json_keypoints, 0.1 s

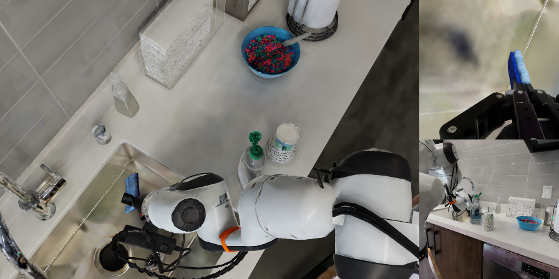R 562 508 -38, 51 22 -83, 63 56 54, 5. Camera 219 508 1062, 31 -23 -92, -60 -80 0
{"arm": {"points": [500.6, 481.1, 62.1, 554.0, 500.9, -44.2, 569.7, 514.8, -30.8]}}

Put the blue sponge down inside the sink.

{"arm": {"points": [501.9, 483.7, 39.7, 551.7, 502.6, -68.3, 564.1, 515.0, -58.6]}}
